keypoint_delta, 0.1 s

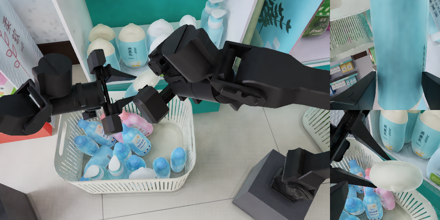R -15 473 320, -56 65 51, 67 -1 74, 86. L -70 543 339, 87 33 38, -26 -36 90, 36. Camera 887, 0 89 46, 100 0 0

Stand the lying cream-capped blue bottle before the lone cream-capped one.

R500500500503500505497499498 L499504503502492495505473512
